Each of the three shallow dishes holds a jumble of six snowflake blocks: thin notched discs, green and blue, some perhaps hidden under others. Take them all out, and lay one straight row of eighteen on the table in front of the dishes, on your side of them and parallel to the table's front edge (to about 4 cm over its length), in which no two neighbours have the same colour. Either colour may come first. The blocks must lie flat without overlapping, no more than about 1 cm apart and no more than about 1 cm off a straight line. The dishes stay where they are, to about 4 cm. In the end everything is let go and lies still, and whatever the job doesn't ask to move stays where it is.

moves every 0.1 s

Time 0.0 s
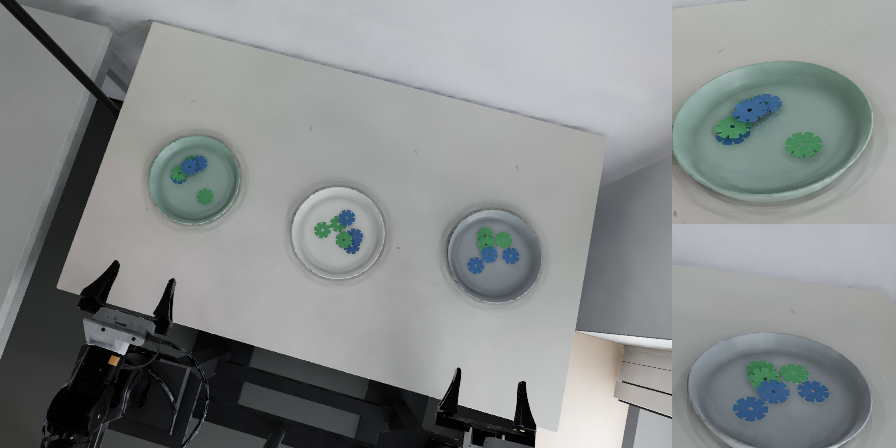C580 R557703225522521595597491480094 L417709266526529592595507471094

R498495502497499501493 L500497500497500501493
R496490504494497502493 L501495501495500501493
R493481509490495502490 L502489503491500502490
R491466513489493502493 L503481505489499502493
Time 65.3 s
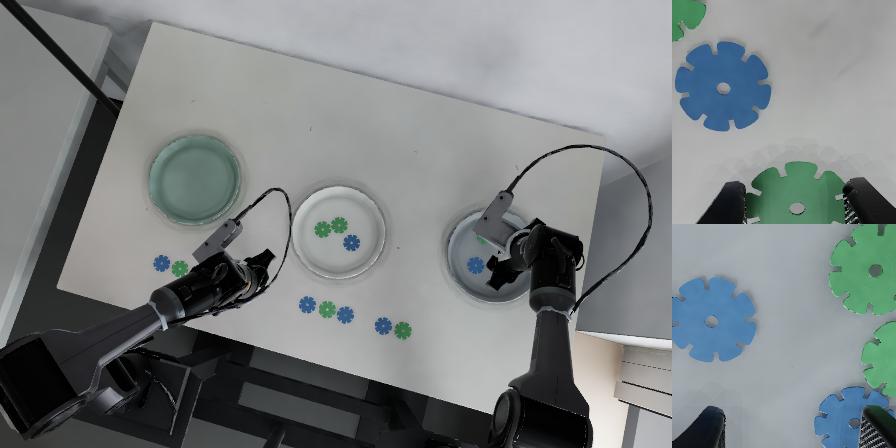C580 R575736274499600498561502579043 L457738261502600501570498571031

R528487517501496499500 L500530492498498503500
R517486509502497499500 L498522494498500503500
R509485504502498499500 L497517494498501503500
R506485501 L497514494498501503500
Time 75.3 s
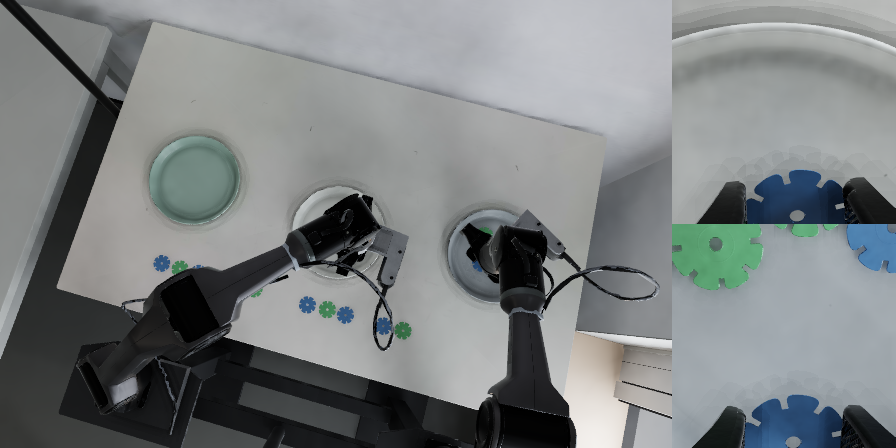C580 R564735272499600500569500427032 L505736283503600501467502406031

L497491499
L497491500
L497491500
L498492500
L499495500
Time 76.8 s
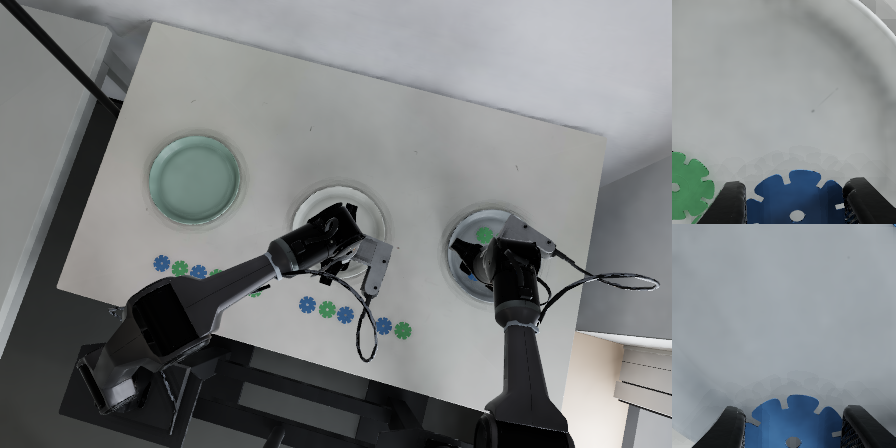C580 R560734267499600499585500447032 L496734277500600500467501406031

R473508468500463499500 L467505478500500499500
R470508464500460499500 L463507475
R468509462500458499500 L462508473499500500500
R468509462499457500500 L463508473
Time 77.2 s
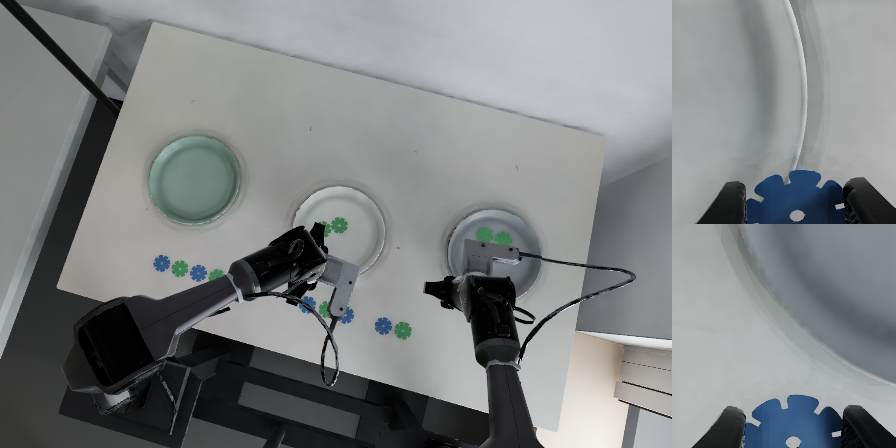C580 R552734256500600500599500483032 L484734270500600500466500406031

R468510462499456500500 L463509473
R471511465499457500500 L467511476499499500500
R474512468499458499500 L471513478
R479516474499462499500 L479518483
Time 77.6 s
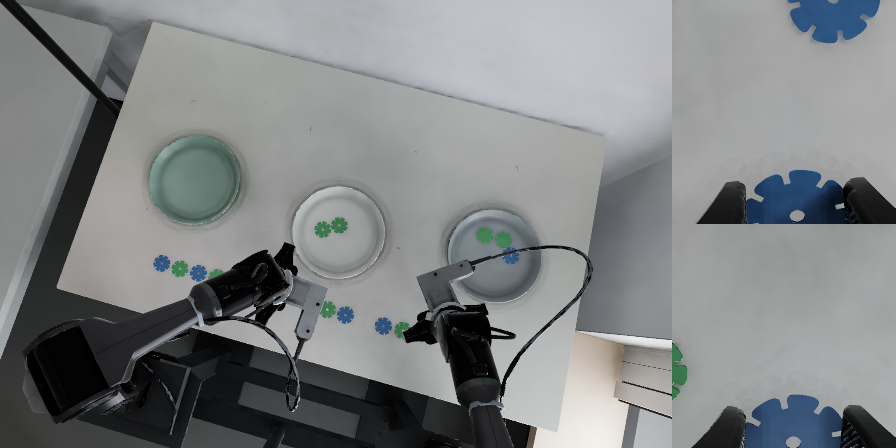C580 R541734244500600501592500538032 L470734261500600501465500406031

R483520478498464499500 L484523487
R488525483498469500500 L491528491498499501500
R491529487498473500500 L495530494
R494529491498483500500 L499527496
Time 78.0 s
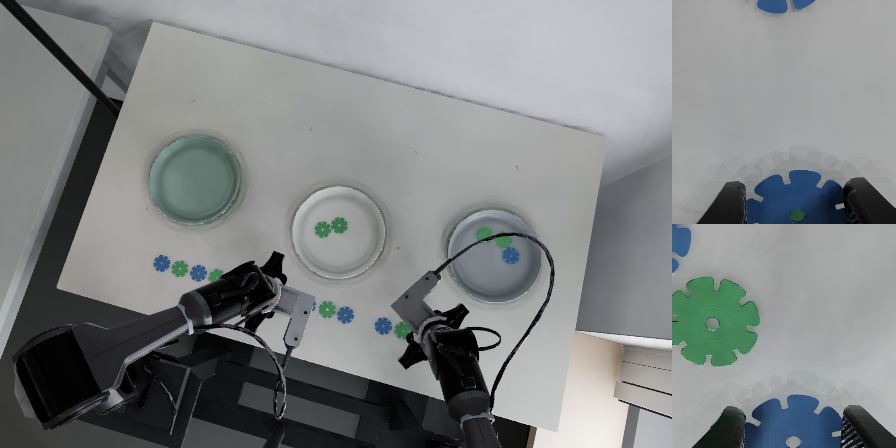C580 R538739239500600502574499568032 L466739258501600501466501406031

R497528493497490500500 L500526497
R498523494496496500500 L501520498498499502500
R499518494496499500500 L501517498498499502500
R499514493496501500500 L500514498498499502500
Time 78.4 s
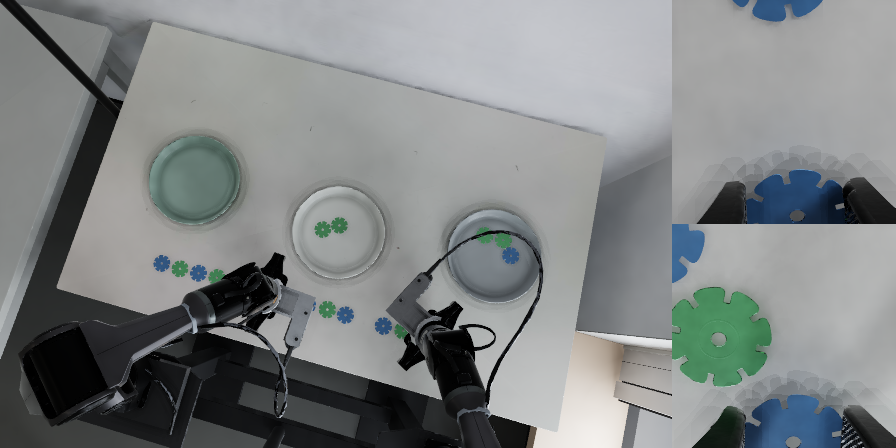C580 R537742239500600503569498572032 L466741258501600501465501406031

R499513493496501500500 L500514498498499502500
R500513492496501500500 L500513498498499502500
R500513492496501500500 L500513498498499502500
R500510494496501500500 L499510498498499502500
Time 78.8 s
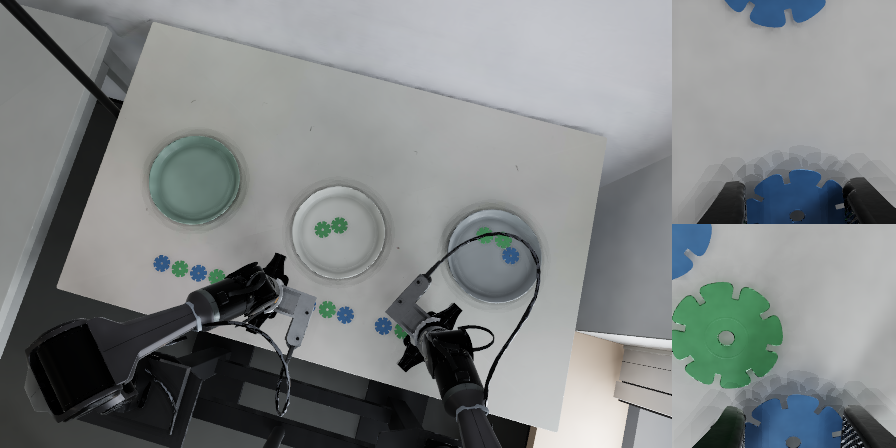C580 R537744238500600501569500572032 L466743258500600500466500406031

R500506497 L500506498
R500503498 L500503499
hold
hold
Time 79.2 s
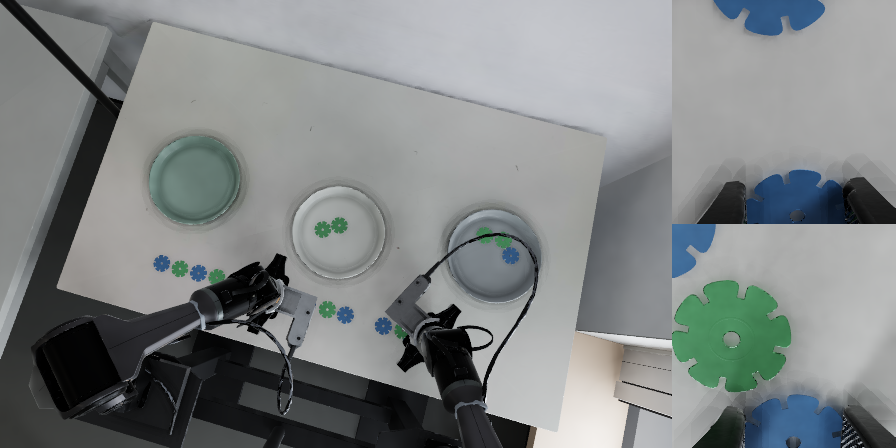C580 R537745238500600499570501572032 L466745257499600500466499406031

hold
hold
R500500500500500500514 L500500500500500500514
R500500500500500500512 L500500500500500500512
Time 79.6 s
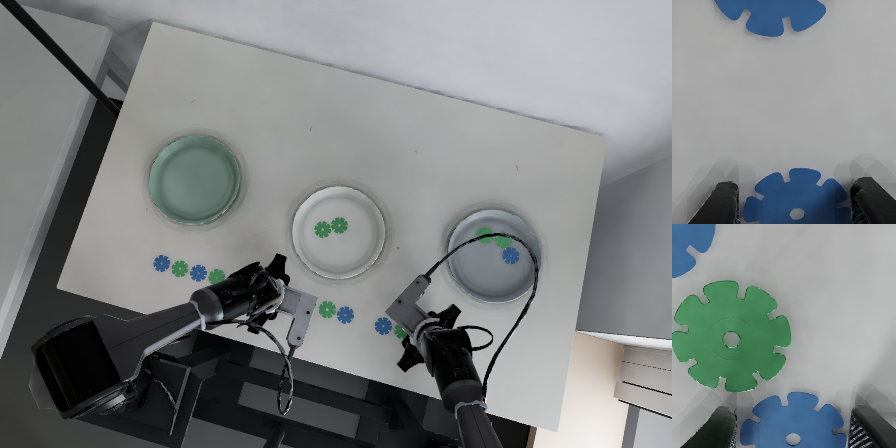C580 R537745238500600499570501572040 L466745257500600500466500406039

R500499500500500500506 L500499500500500500507
R500498500
R500491500 L500492500
R500483500 L500486500
R503473505500501500500 L502477502500496500500
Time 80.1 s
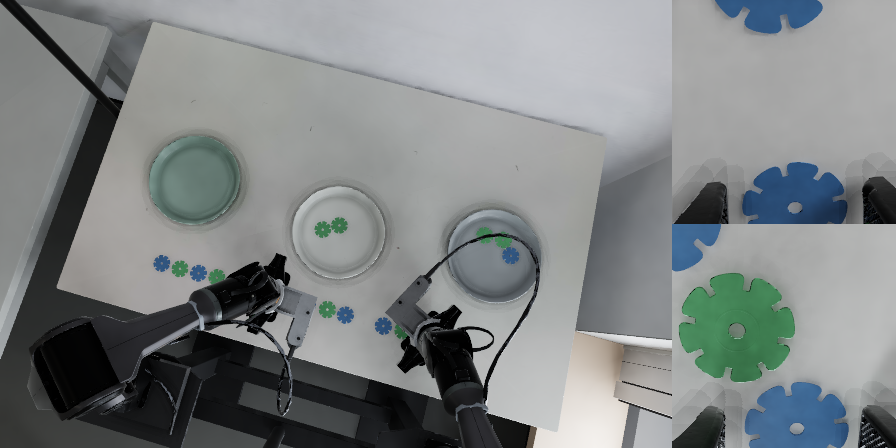C580 R537743237500600499570501572043 L466743257499600499466499406042

R507466511501502500500 L504469505500493500500
R515470521501504500500 L509470512500490500500
R523477529501505500500 L513475518500488500500
R534485541501505499500 L520482528500486500500
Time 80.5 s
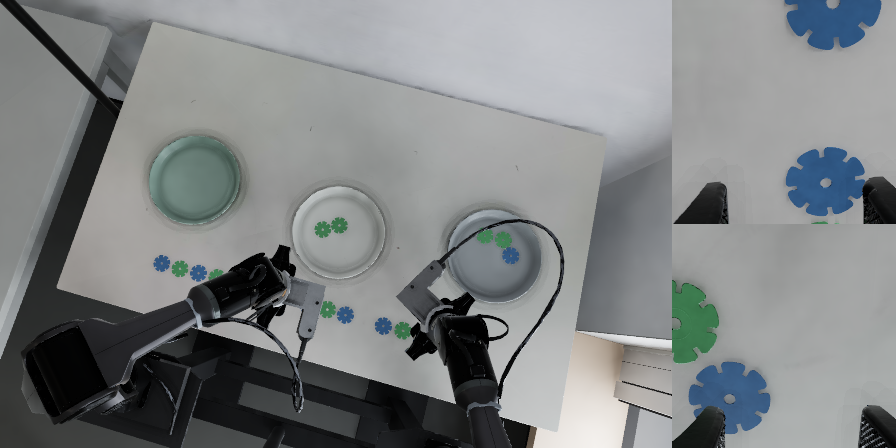C580 R541735245499600500574501568043 L471735261501600500475500403042

R541490548500505499500 L524489535500484500500
R547492554500505499500 L530492542500483500500
R549491556500505499500 L534492546500482500500
R549490555500505499500 L534491547500482500500
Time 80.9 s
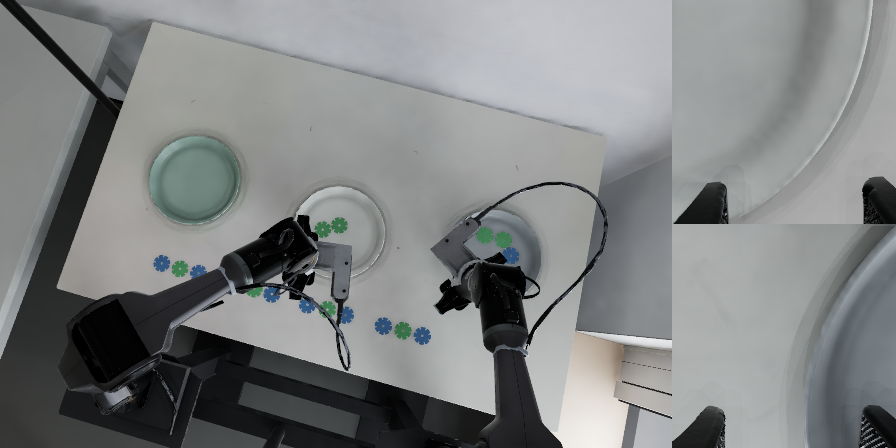C580 R555735263499600499579502562043 L483734275501600500493500400042

R548488554501505499500 L531489545500482500500
R543487546501504499500 L525488538500484499500
R538486539502504498500 L521487532501485499500
R529485528502503498500 L515486524501487499500
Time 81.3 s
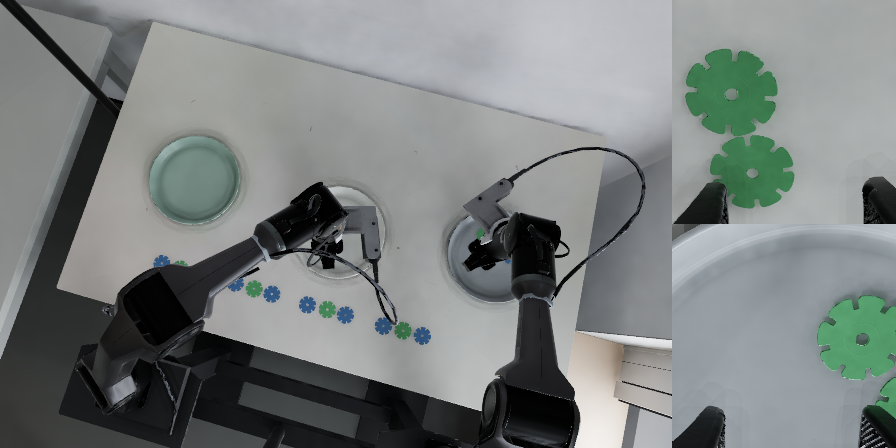C580 R568736279498600498582503556043 L493735286501600499510499400042

R522483521502502498500 L510486519501489499500
R515482511 L503485513502493499500
R510482505 L499484508502495499500
R507482502503500498500 L498484506502497499500
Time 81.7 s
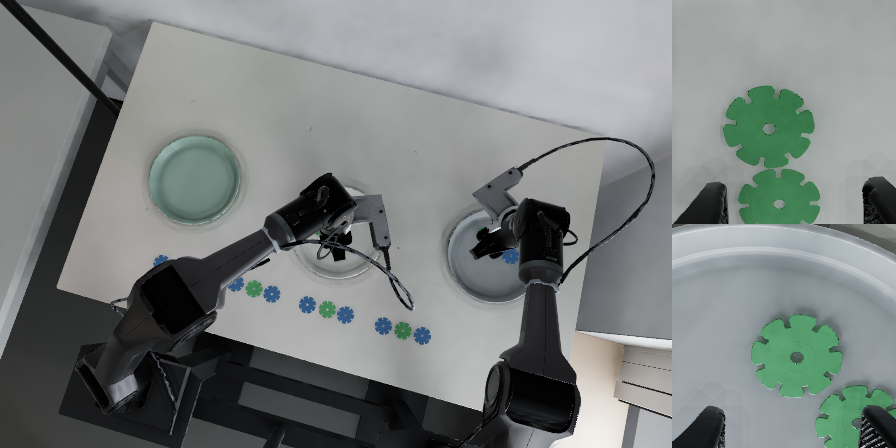C580 R571737282498600497583503555043 L495736289500600499517499401042

R506481502503500498500 L498484506502498499500
R506481502503500498500 L498484506502499499500
R506481502503500498500 L497483505502499498500
R506483501503500498500 L497485504502499498500
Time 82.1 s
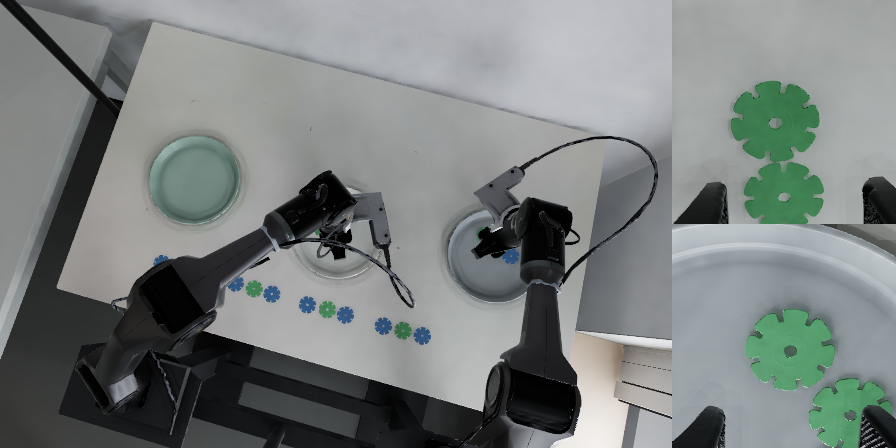C580 R571735283498600498583503555043 L495734289501600499518499402042

R504487501 L498488503
R502491501 L499494501
R501496501
hold
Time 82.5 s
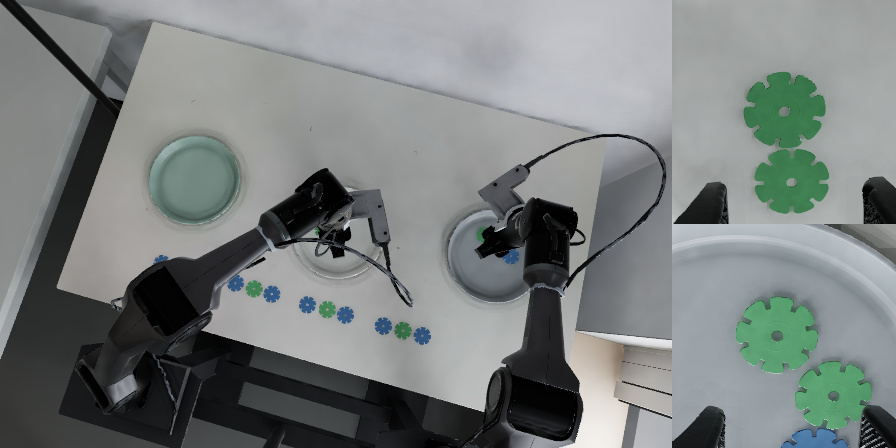C580 R572733283499600499584501555043 L495732290502600500518500402042

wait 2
R494508505 L506509501
R488516510502500501500 L511517502500500502500
R487525511 L513526503
R487534510 L512532502
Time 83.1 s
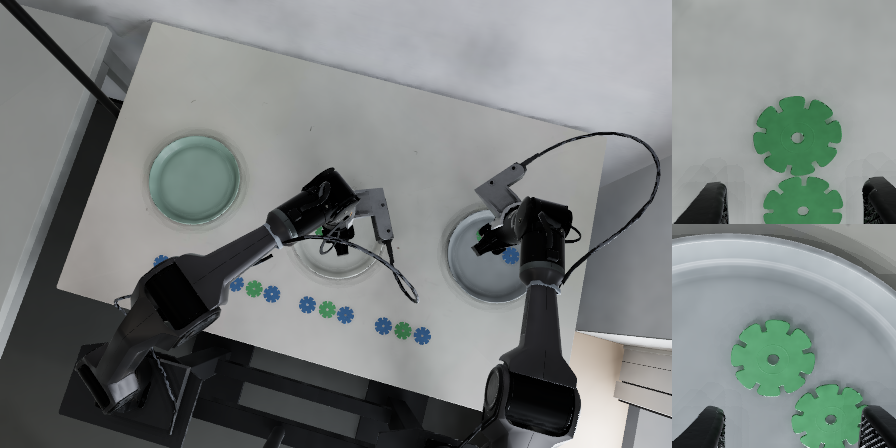C580 R571734285500600501583500555043 L496735291500600500519500402042

R489532506 L510527499
R491527502 L509519500
R493520501 L507513500500501499500
R494517500 L505513499
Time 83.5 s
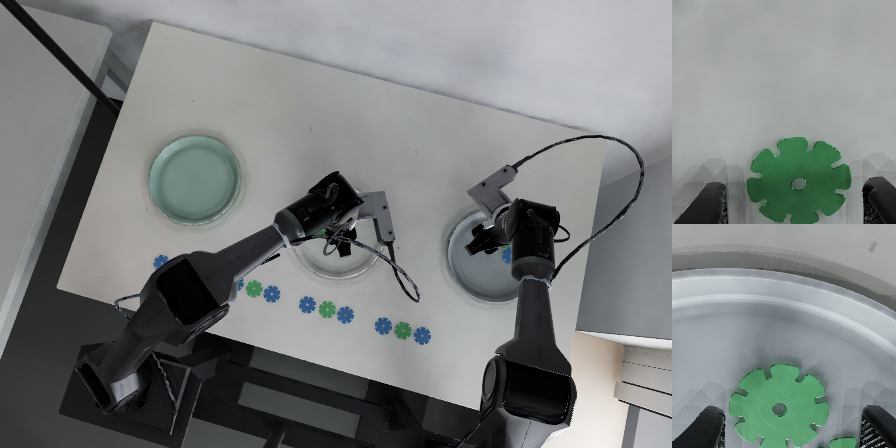C580 R570742286500600501583499555043 L497742291499600499519499402042

R493516500 L504512498
R493516499498501502500 L504511498499501500500
R493514499498501502500 L504509498
R493511499 L504508498
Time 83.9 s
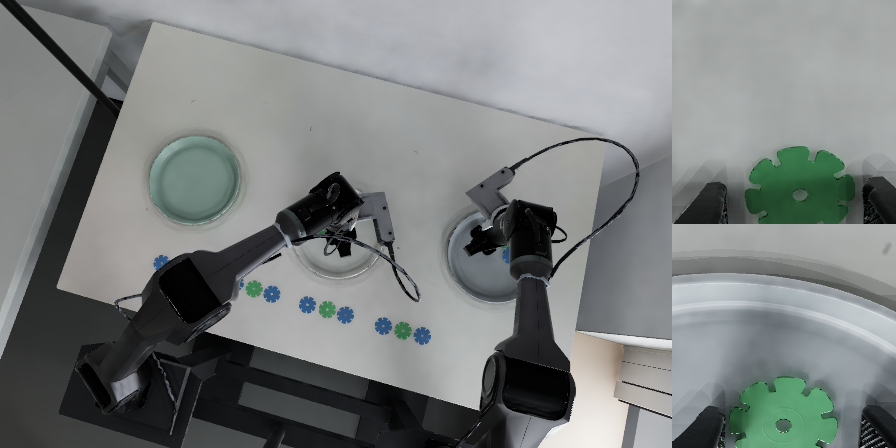C580 R570744285500600500583500555043 L497743291498600499519499402042

R494508500 L504508498
R494508500 L504508498
R494508500 L504508498
R494508500 L503508498
R494507500499501501482 L503507498499501500482
R495507500499500501482 L502506497499501500482
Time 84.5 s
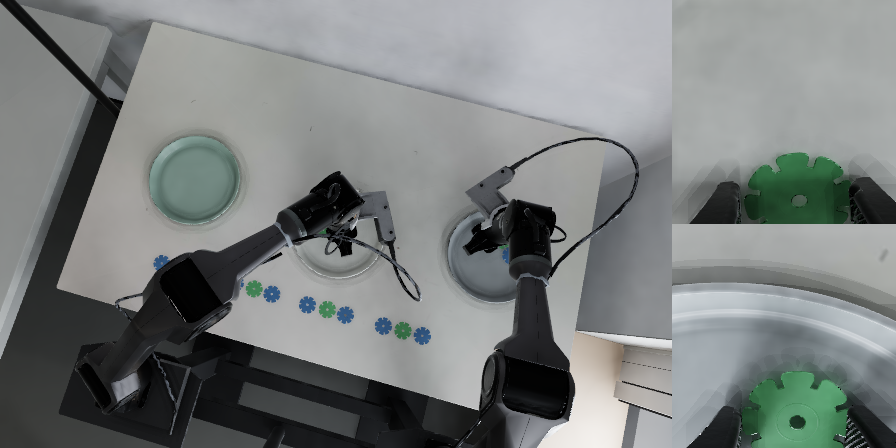C580 R570744286500600501584500555033 L497744292499600499519500402033

R496505498499500501492 L501505497499501500491
R496504498499500501494 L500504496499501500494
R497502499500500501494 L500502496500501500494
R497500499500500501494 L501501497500500500494
R497491499500500501504 L501491497500500500504
R497481499 L501481497
R497472499 L501472497501501498500
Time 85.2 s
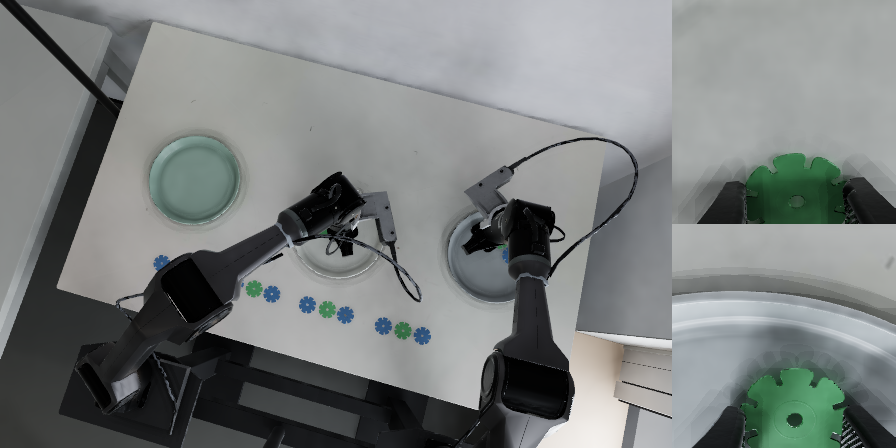C580 R569744286499600500584501555032 L498743291499600499518500402031

R499462500500500500500 L501462498502500496500
R502466501 L500465499502500496500
R503475502 L499472500502500497500
R503484501 L499480500
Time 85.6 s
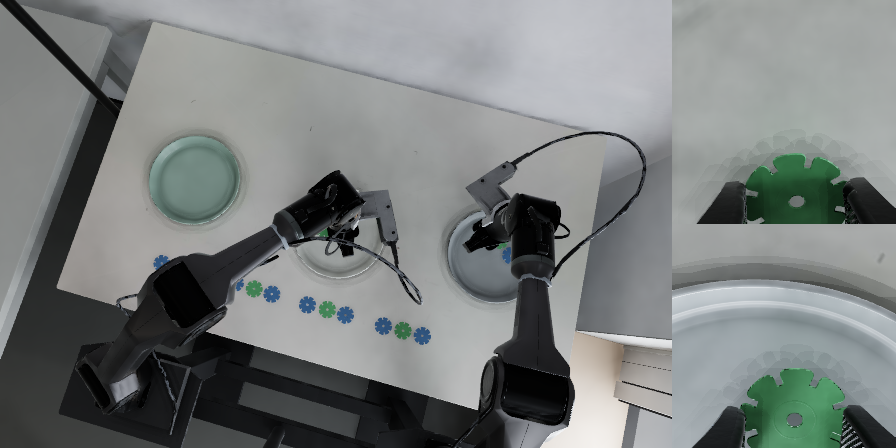C580 R568738286498600499584502555032 L499738291501600501518500402031

R503487501 L499484500
R503487501 L498484500
R503487501 L499484500
R503489501 L499487500
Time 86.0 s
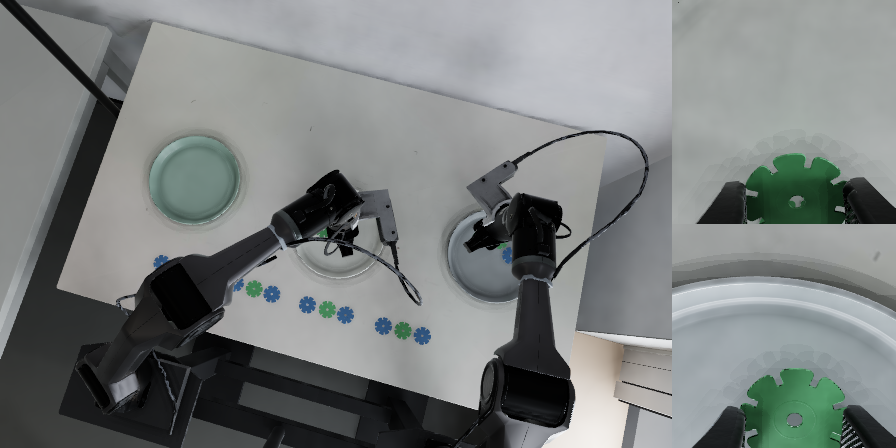C580 R568736286498600500584501555032 L498736291502600501518501402031

R502492501 L499492500
R502496500 L500496501
R502499500
hold
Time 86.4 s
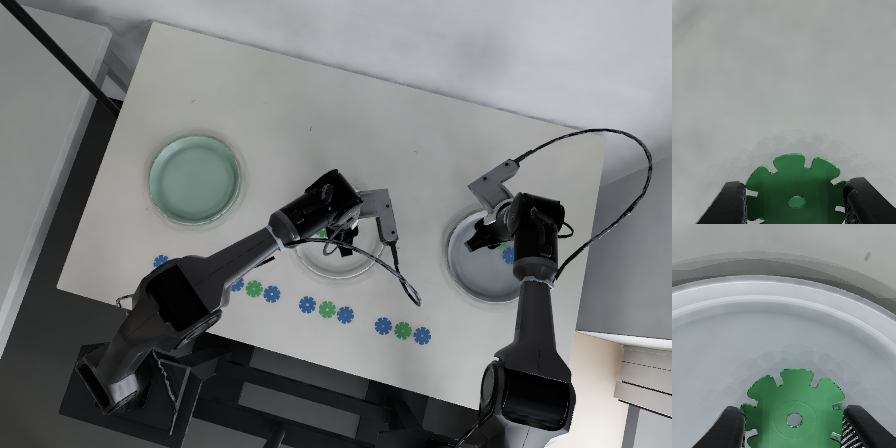C580 R568735286498600501584501555032 L498734291502600501518501402031

hold
R497501491500498499500 L495501494
R493502481499497499500 L491502487
R485505462499495499500 L483504474500500501500
R480507449499493499500 L479506465
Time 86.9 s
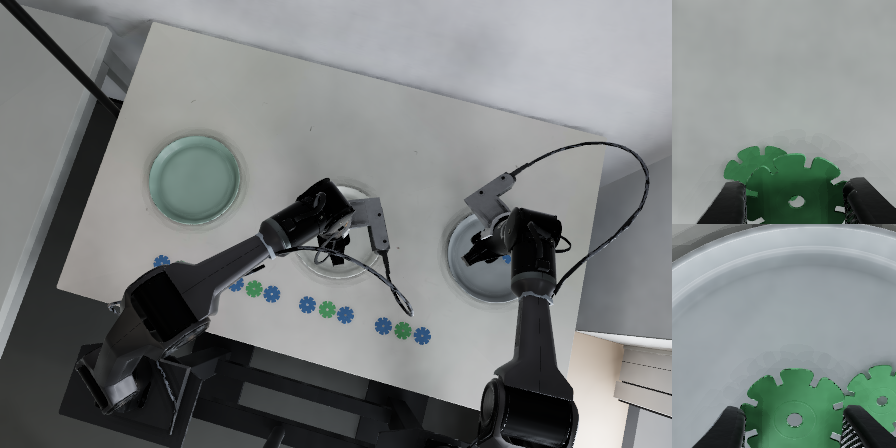C580 R565734277498600499583502556032 L493733285501600500518500402031

R475509438499491499500 L473508454500500500500
R473510433500491499500 L468509449500500500500
R471512430500491499500 L467510448500500501500
R471513429499491499500 L468511450
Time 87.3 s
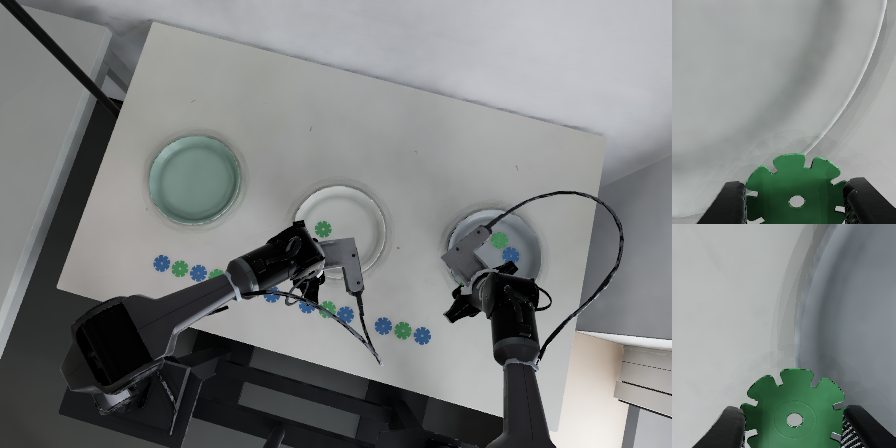C580 R556733254499600500578500563032 L482733268500600499517499402031

R474515436499491500500 L473515458500500501500
R477517443498491500500 L476518465
R484527458498492500500 L483526476500500502500
R488535469497493500500 L488533483
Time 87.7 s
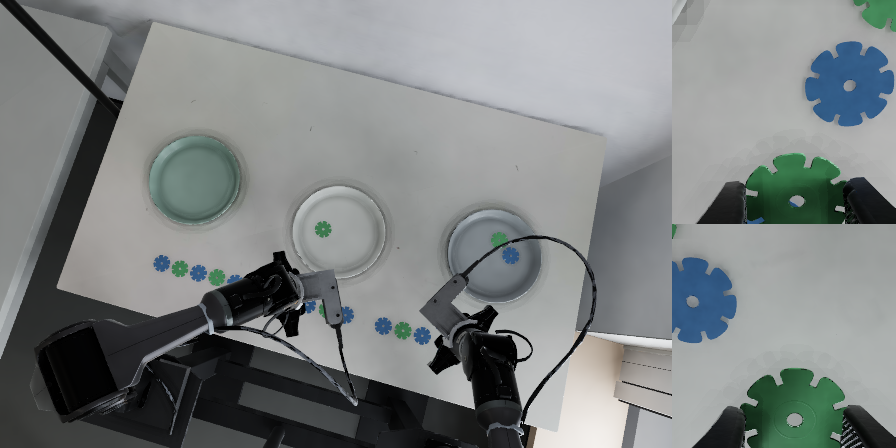C580 R549736237500600502572499569032 L475736256501600499518499402031

R493536482497495500500 L493533491
R496533490497497500500 L495530496
R498525494497498500500 L497524499499501503500
R498520494496499500500 L497519499499501503500
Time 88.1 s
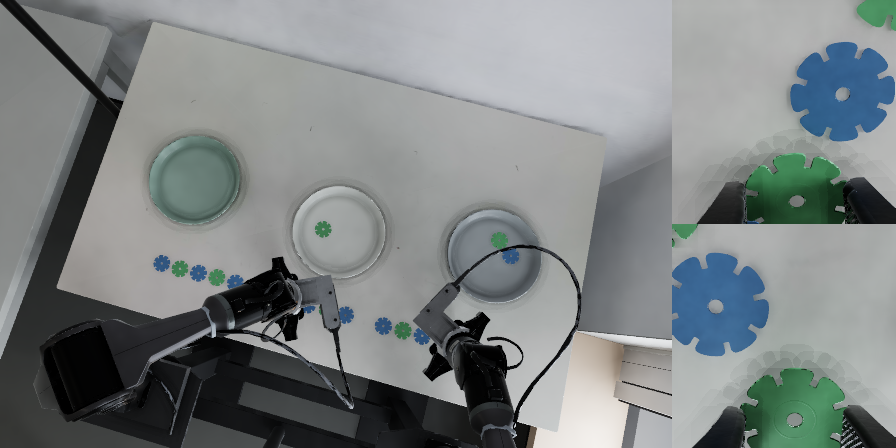C580 R548741235500600504570497571032 L474741255502600500518500402031

R498516493495499501500 L496516499499501503500
R498515492494499501500 L496515499499501503500
R499515492494499501500 L496515499499501503500
R499515492494500500500 L495515498499500504500
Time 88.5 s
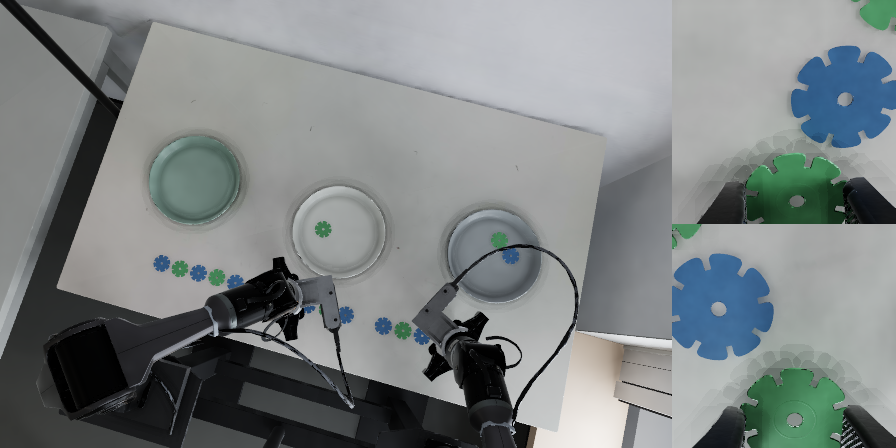C580 R548743235500600502570498572032 L474742255501600500517499402031

R499512493496500500500 L496512499499500503500
R499507495 L497507499
R499504498 L499503500
R500502499
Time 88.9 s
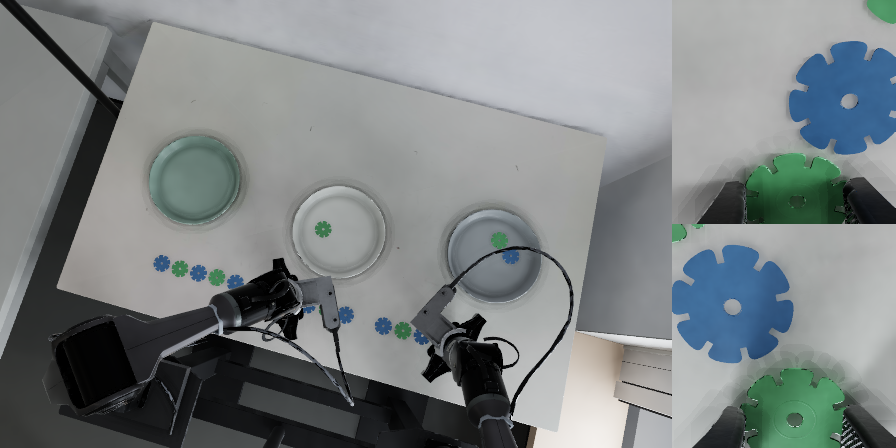C580 R548745234500600500570500572032 L473744255499600499518499402031

hold
hold
hold
R500500499500500500514 L499500500500500500514
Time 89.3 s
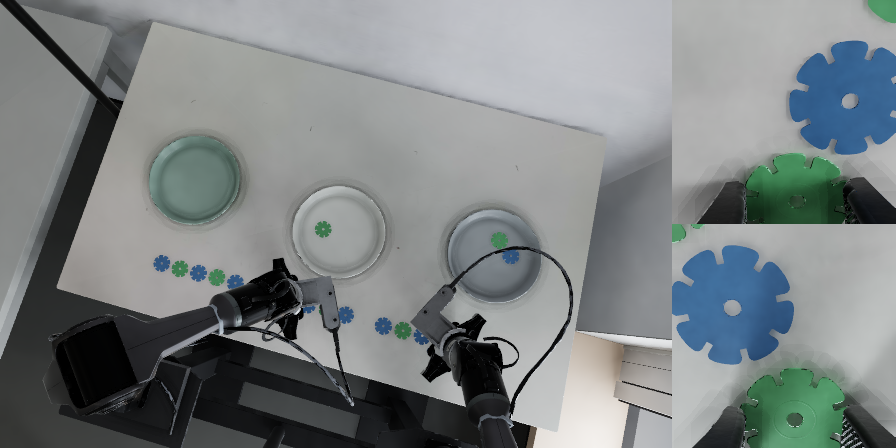C580 R548745233500600500570500572034 L473744255499600499517499402034

R500500499500500500512 L500500500500500500512
R500499500500500500506 L500499500500500500507
R500498501 L500498500
R500489501 L500492500
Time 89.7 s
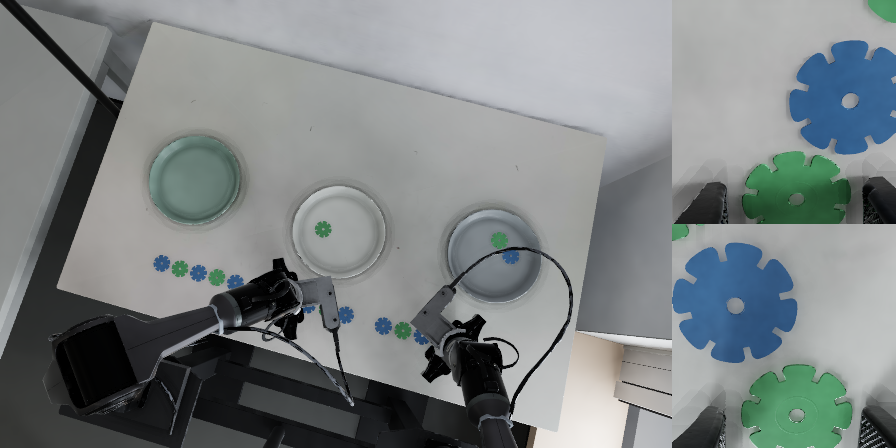C580 R548745233500600500570500572043 L473744255499600499517499402042

R500480501 L500485500
R505470508500499500500 L502475504501502500500
R511464515500498500500 L504467508
R521471528500496500500 L507470518500504500500
